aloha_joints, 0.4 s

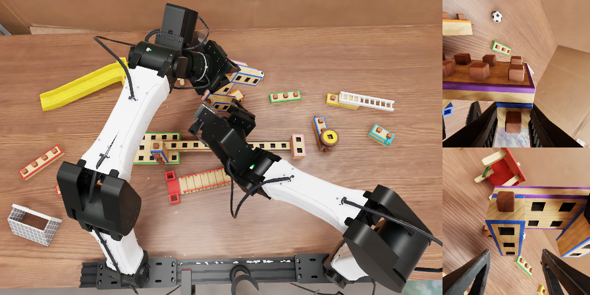R joints 49 96 56 1 40 -30, 377 9 168, 90 5 -44, 40 -54 75, 53. L joints -19 110 106 -49 35 -62, 432 1 252, 27 -70 -66, 40 -55 74, 31. Camera 27 32 872, 34 0 -94, -2 -100 -1
[-0.334, 1.928, 1.854, -0.863, 0.609, -1.083, 0.35, 0.847, 1.674, 0.986, 0.019, 0.696, -0.519, 0.59]

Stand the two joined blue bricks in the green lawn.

[-0.322, 1.909, 1.865, -0.897, 0.588, -1.047, 0.00, 0.662, 1.397, 0.983, -0.493, 0.230, -0.310, 0.59]
